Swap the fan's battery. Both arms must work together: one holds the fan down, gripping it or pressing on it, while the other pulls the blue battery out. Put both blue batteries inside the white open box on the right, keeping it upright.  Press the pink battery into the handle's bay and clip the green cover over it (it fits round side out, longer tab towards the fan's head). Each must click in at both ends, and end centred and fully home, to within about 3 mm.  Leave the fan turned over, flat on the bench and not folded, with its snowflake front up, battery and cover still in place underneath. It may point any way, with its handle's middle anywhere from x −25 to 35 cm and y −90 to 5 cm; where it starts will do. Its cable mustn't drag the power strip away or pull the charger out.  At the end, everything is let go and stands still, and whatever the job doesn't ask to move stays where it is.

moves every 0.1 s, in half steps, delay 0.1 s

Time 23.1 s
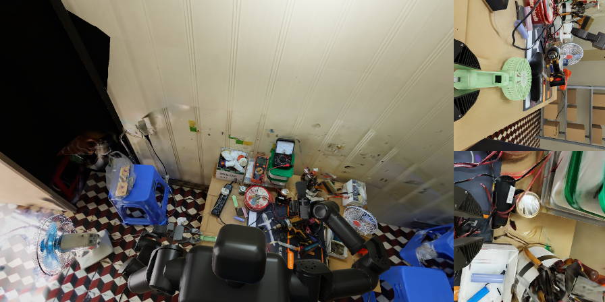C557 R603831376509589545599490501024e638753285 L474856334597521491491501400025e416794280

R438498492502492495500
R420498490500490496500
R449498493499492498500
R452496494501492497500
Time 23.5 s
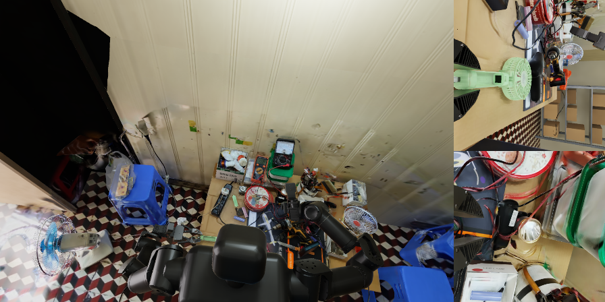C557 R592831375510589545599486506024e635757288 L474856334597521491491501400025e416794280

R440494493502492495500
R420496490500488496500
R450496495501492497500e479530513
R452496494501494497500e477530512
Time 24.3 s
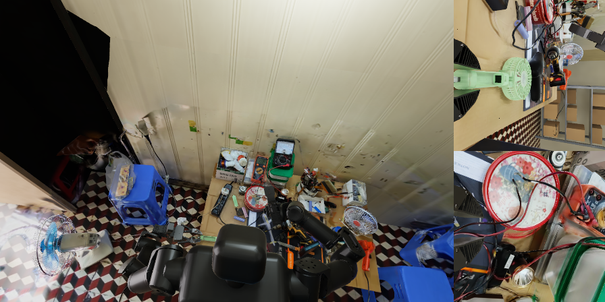C557 R569830372511587548596479516024e625768296 L474856334597521491491501400025e416794280

R439496493502492495500
R422498490500488496500
R452498494501492497500
R455504497501494497500e479500528
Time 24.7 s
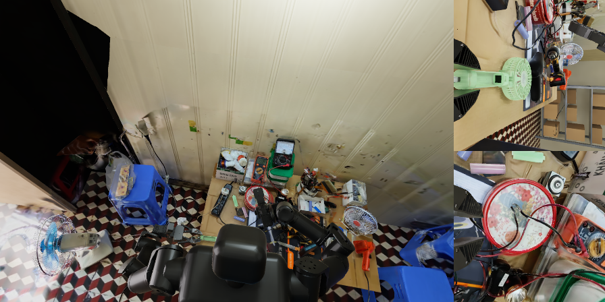C557 R557830370511586550595476521024e619773301 L474856334597521491491501400025e416794280

R443510498502494495500e466504538
R433512496502490495500
R442528501500492496500
R447540507500494496500
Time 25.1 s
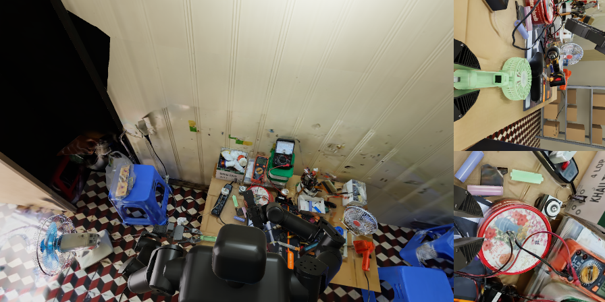C557 R546832370511585551593473525024e612775307 L474856334597521491491501400025e416794280

R452540505500494496500
R472524501e481498521
R479522502e486492519
R482522510
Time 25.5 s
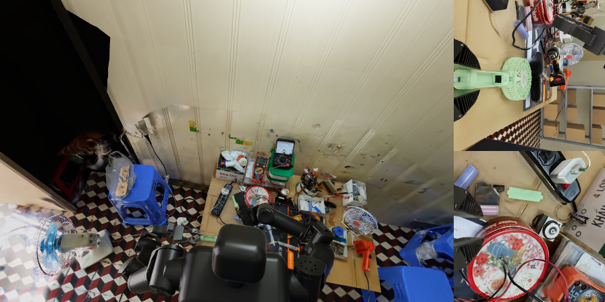C557 R538839371511585552591471528024e605778310 L474856334597521491491501400025e416794280

R478524505499498498500
R484520504
R486516504
R488514503501498497500
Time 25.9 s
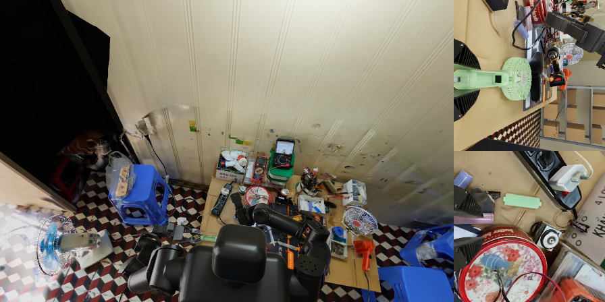C557 R534843372512585552591470529024e601778312 L474856334597521491491501400025e416794280

R490512502
R491510499e496492510
R492508501e498490512
R493506503
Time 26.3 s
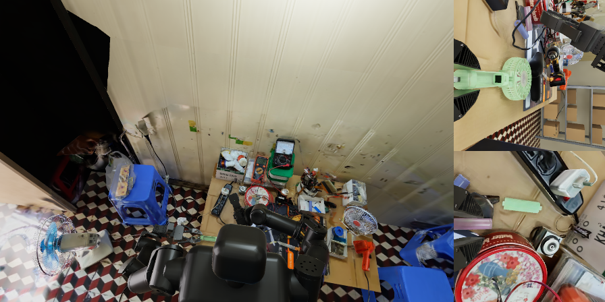C557 R532846372512584552590469529024e599778313 L474856334597521491491501400025e416794280

R493508503
R494504502
hold
hold
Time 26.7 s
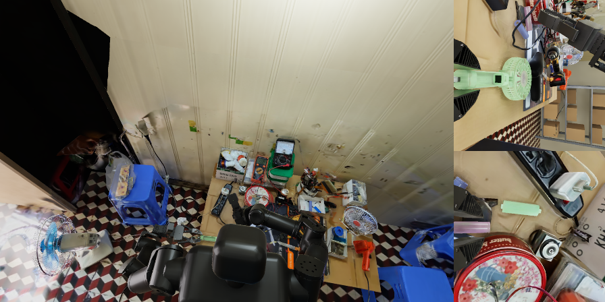C557 R531847373512584552590469530024e598778314 L474856334597521491491501400025e416794280

hold
R505516502
R508530503
R510534498
R508520499
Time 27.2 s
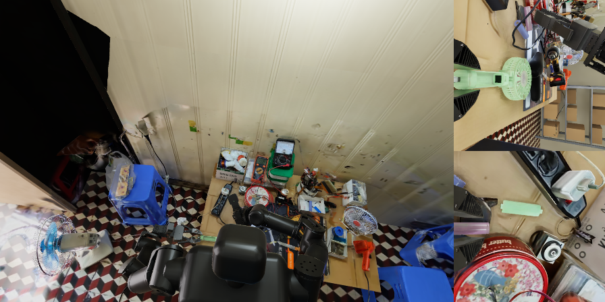C557 R531850373512584553590469530024e598779314 L474856334597521491491501400025e416794280

R506516500
R507516501
R506518500
R507514501
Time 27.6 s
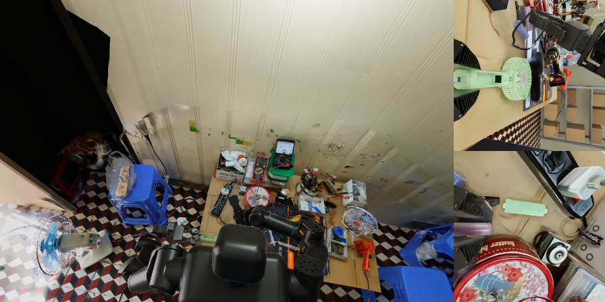C557 R532854373512584553590469530024e598779313 L474856334597521491491501400025e416794280

R506510500
R504510500
R504512500
R504510500
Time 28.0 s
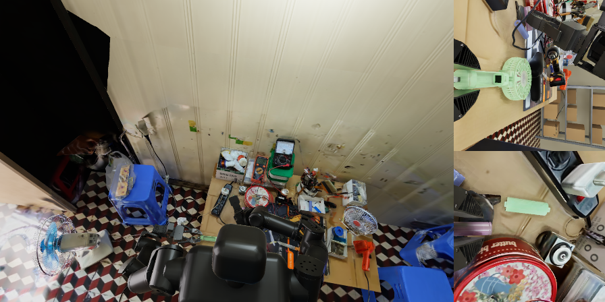C557 R533856374512584553590469530024e598780313 L474856334597521491491501400025e416794280

R502506499
R502504499
R502502499500500500475
R502502499500500500475
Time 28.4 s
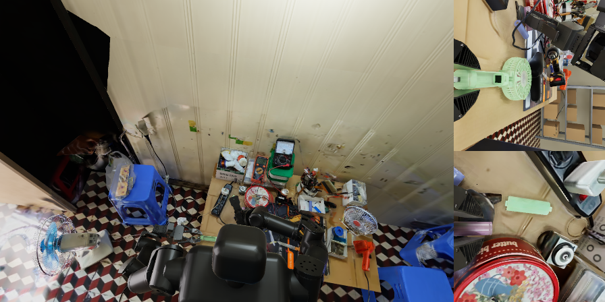C557 R534858374512584553590469529021e598780312 L474856334597521491491501400025e416794280

R500502500500500500483
R502502499500500500483
R502502499500500500483
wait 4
R492472497 L500500500500500500516
R484444494 L500500500500500500516
R469434494499494503490 L500500500500500500513
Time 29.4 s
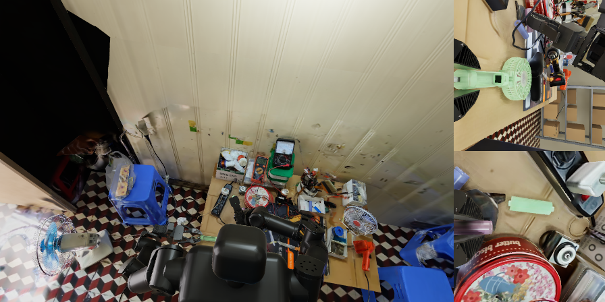C557 R534855372513585552590468529018e599779313 L474856334597521491491501400030e416794280

R465440489500488504490 L500500500500500500506
R464458481498482505490 L481478501
R468472476498478505490 L460456504
R470478476497478503490 L450446506
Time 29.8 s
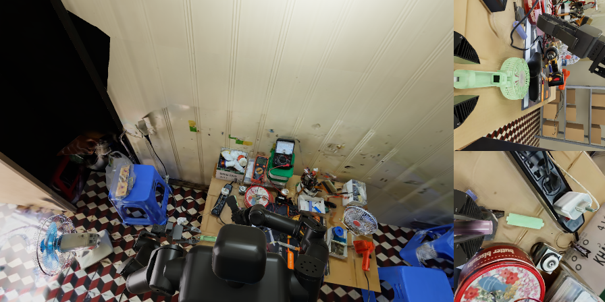C557 R527846368505586551588471539018e599777315 L472853335597521491491501400039e413792279

R464478465495472504490 L467454514495490504493
R454476459492466508490 L477462523491480508493
R453478455492464508490 L493474525487476510495
R452478458494464507490 L506484530485472511500
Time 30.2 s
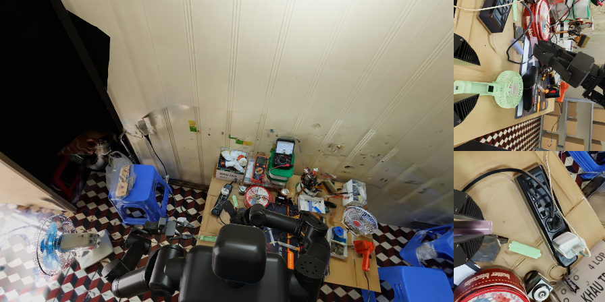C557 R520843361493588547580477556018e600775316 L465845339597524499499497400035e403784274

R450484458494464507490 L511488530485470511500
R446486460494464507490 L509486531488470512500
R443494459494464507490 L511486530488470512500
R442498461494464507490 L511486532485470511500
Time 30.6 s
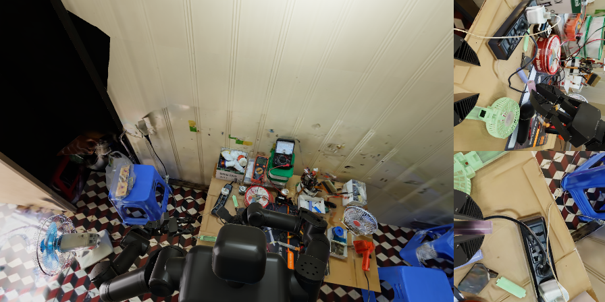C557 R509841351476590536561485578018e599772319 L466843348592534521527487405034e394774268

R441504462494464507490 L511486530485470511500
R439506465494464507490 L511486530487470510500
R465504478497478503490 L511490515492484506500
R464506481497480503490e477504508 L509490516492484506500
